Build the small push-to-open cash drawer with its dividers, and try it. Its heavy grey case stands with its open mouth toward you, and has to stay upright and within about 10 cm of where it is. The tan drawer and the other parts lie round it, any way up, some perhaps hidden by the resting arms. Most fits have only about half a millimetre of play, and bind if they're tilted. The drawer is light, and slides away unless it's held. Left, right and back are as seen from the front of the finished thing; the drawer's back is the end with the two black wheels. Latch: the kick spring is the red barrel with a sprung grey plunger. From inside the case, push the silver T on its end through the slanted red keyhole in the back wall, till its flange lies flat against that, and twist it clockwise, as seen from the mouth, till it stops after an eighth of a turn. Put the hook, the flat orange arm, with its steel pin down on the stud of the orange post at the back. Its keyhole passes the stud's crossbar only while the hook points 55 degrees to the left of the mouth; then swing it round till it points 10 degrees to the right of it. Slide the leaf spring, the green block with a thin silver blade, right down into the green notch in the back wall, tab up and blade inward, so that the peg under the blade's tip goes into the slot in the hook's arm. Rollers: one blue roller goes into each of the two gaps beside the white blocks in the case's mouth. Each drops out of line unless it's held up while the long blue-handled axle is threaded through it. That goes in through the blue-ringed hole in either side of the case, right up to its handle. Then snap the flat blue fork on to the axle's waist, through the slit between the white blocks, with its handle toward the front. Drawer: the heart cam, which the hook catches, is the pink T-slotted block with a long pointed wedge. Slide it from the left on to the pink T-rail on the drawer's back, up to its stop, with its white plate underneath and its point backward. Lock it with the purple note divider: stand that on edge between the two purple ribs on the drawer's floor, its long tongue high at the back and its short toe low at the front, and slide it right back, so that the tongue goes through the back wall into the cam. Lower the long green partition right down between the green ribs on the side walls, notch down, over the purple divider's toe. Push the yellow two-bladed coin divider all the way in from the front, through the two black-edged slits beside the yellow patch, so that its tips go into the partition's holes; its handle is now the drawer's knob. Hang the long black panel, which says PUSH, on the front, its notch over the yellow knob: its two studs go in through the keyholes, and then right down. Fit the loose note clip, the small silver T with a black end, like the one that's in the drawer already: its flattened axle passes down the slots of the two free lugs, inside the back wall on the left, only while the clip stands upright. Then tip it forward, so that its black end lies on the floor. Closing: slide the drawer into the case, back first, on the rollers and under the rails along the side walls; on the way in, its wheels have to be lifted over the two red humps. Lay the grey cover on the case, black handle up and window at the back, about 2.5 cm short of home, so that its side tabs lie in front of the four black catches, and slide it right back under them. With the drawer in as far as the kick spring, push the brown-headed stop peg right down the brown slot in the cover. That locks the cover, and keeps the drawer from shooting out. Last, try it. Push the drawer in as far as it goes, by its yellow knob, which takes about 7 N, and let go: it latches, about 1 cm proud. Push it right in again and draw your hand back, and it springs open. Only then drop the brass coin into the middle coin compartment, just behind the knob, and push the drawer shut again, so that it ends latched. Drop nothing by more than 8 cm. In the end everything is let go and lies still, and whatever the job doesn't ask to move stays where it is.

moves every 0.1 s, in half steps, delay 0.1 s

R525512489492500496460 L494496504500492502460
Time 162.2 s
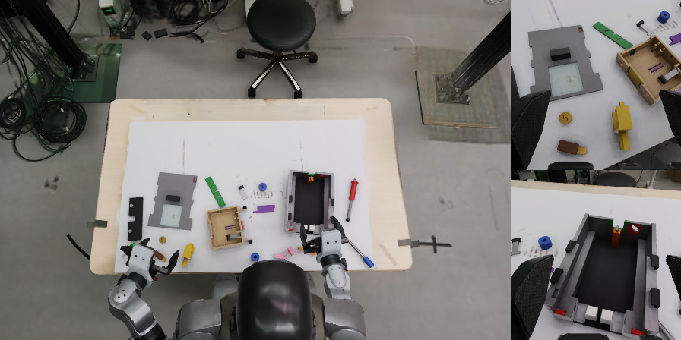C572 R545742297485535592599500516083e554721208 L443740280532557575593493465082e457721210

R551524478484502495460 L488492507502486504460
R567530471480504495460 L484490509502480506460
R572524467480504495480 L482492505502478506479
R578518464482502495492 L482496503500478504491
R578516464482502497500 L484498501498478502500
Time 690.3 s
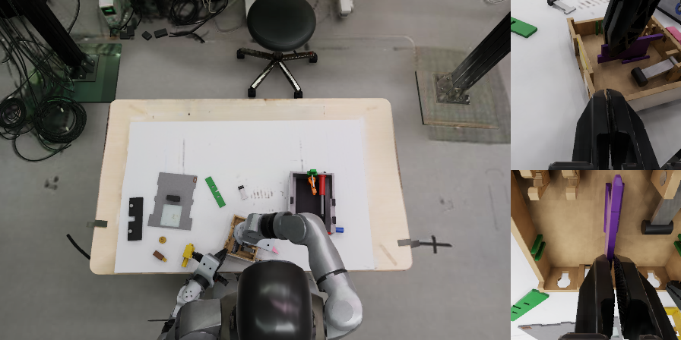C572 R491775289478597506472499404003e529695282 L483772280551543574584494445000e452720212

R500504494 L497518488492500500500
R500504494 L495518488492500502500
R500504494 L495518488490498502500
R500504494 L495520488490498502500
R500504494 L495518488490498502500
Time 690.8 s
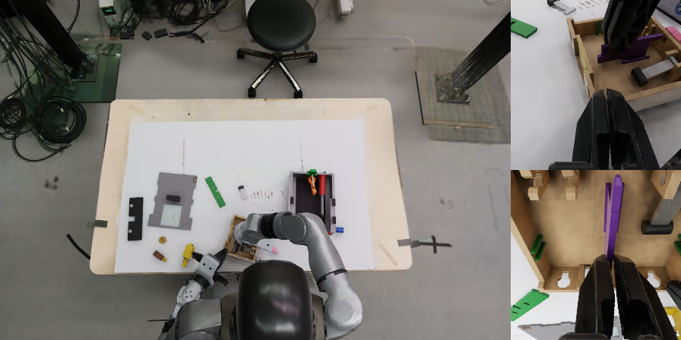C572 R491775289478597506472499404003e529695282 L483772280552543574584494445000e452720212

R500504494 L497518488490500502500
R500504494 L497518488490500502500
R500504492 L497518488490500500500
R502504490 L495518488492498500500
R500504490 L495518488492498500500
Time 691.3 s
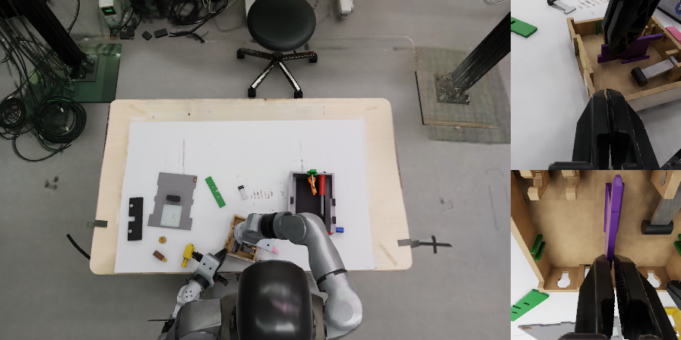C572 R491775289478597506472499404003e529695282 L483772280552543574584494445000e452720212

R500504492 L495520488490500502500
R500504494 L497520488490500502500
R500504494 L497518488490500502500
R502504494 L496518490490498502500
R504504496 L496518490490498502500
R504504494 L497518488490498502500
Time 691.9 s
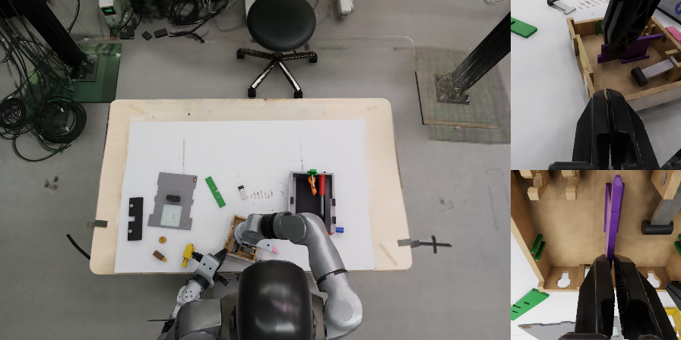C572 R491775289478597506472500404003e529695282 L483772280552543574584494445000e452720212

R504504492 L497518488490500502500
R504504492 L495518488490500500500
R502504490 L495518488492500500500
R502504490 L495518488492500502500
R500504490 L495520488490498502500
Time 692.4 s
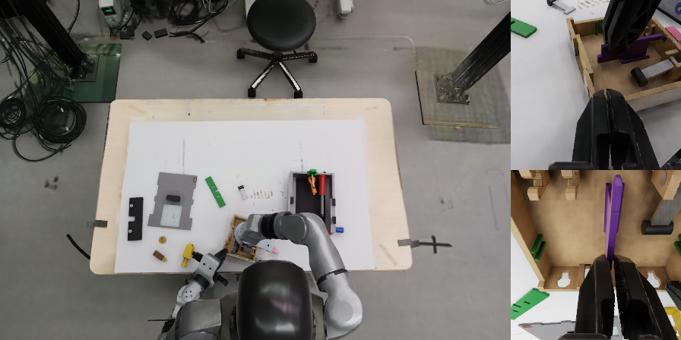C572 R491775289478597507472500404003e529695282 L483772280552543574583494445000e452720213

R498504492 L495520488490498502500
R498504494 L497518488490498502500
R500504494 L497518488490498502500
R502504494 L496518490490498502500
R502504494 L495518488492500502500
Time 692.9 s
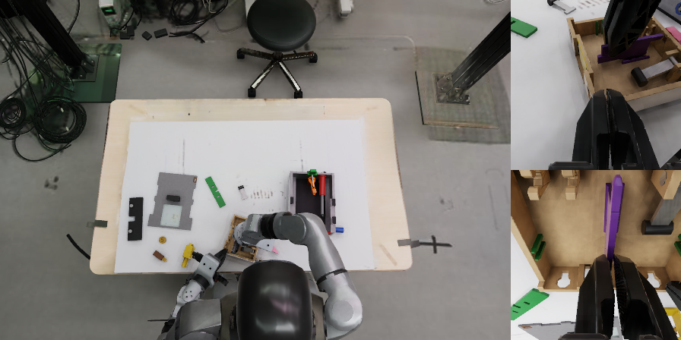C572 R491775289478597506472500404003e529695282 L483772280551543574584494446000e452720212

R502504492 L497518488492500502500
R502504494 L495518488490500502500
R502504494 L495520488490498502500
R502504494 L495518488490498502500
R502504494 L496518490492498502500
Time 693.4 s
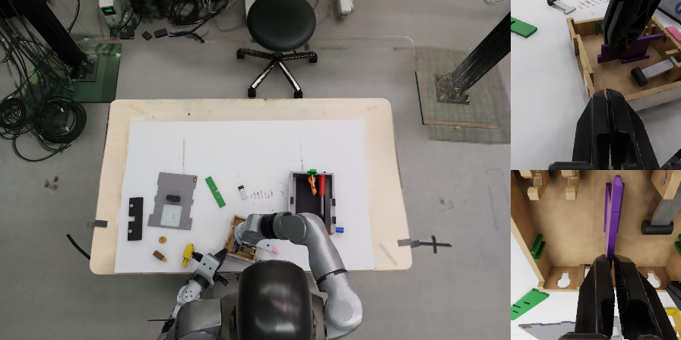C572 R491775289478597506472500404003e529695282 L483772280552543574584494445000e452720213

R502504494 L497518488490500500500
R502504494 L497518488490500500500
R502504494 L495518488490498502500
R502504494 L495518488492500502500
R502504494 L496518490492500502500
R502504494 L495520488490500502500
R502504494 L495520488490498502500
R502504494 L495518488490498502500
R502504490 L496518490490498502500
R501504488 L497518488490498502500
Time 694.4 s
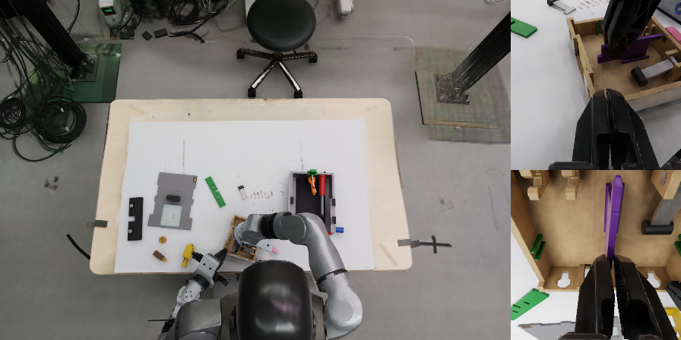C572 R491775289478597506472500404003e529695282 L483772280552543574584494445000e452720213

R500504490 L495518488490500502500
R498504490 L497518488492500500500
R498504494 L495518488492500500500
R500504494 L495520488490498502500
R502504496 L497520488490498502500
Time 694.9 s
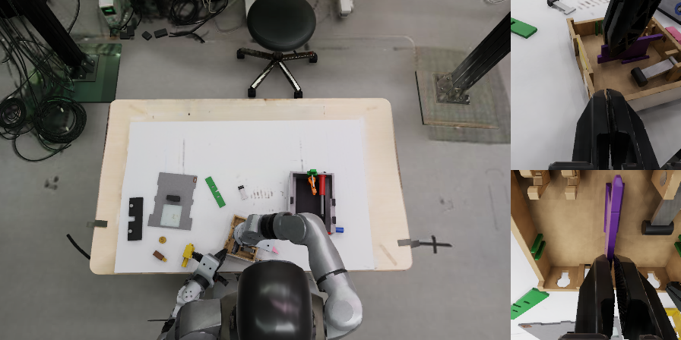C572 R491775289478597507472500404003e529695282 L483772280552542574583494445000e452720213

R504504494 L495518488490498502500
R506504492 L495518488490500502500
R506504490 L497518488490500502500
R505504488 L495518488490498502500
R503504486 L496518490490498502500
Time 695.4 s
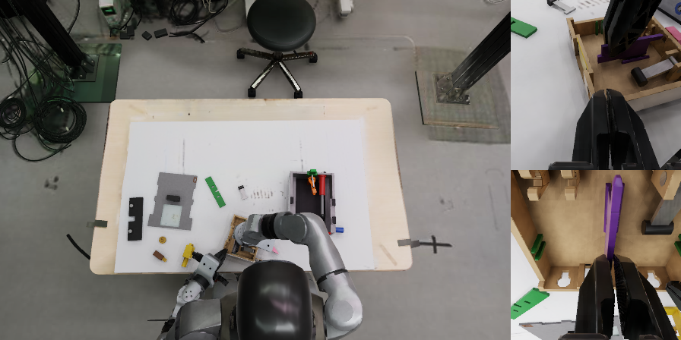C572 R491775289477597507472500404003e529695282 L483772280552543574583494445000e452720213

R501504488 L497518488490498500500
R498504490 L497518488492500500500
R496504492 L495518488492500502500
R496504494 L495520488490500502500
R500504492 L495520488490498502500
